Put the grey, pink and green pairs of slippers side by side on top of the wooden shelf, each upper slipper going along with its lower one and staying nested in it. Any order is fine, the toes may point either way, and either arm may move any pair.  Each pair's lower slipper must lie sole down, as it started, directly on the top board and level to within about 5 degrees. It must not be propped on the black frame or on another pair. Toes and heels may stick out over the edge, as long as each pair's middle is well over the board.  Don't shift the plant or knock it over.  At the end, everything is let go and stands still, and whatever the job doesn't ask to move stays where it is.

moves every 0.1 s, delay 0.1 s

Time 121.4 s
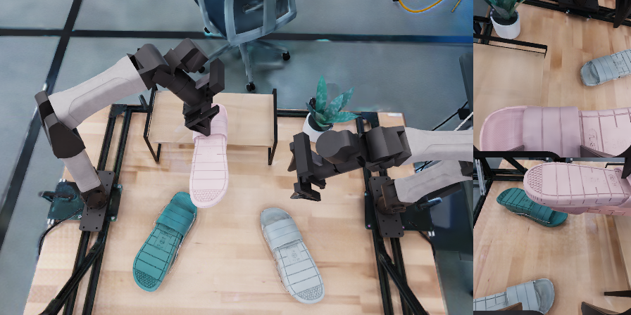C565 R536696322427568498498500600073 L482693366561578485502480402063

L497500527499505499490
L497502527499505499490
L500503531499506498490
L500502525499505498490
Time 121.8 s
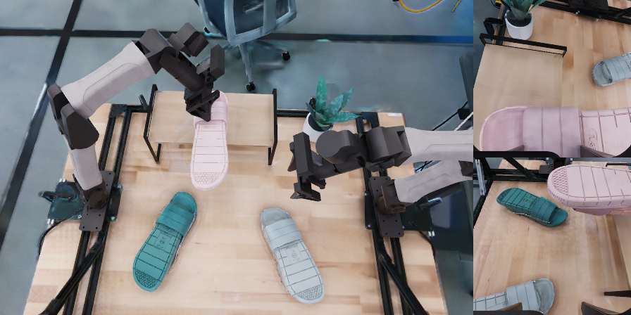C565 R536696322427568498498500600073 L482695379561578485501481402063

L499505527499504498490
L499507526499505498490
L501509531499505498490
L501507523499504498490
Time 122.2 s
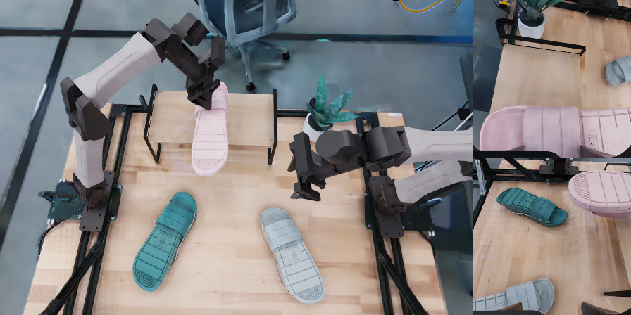C565 R536696322427568498498500600073 L483698390561578485500482402063

L499509524499504499490
L499508521499504499490
L501507522499504497490
L501508519498504498490
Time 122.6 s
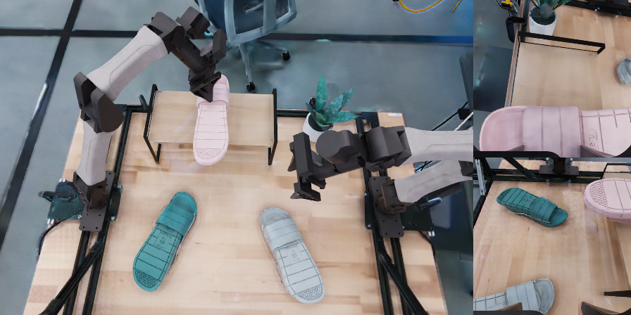C565 R536696322427568498498500600073 L483702400561578486499483401063

L499507515498503498490
L499507507497503499490
L498507498495503500490
L500506495495503500490
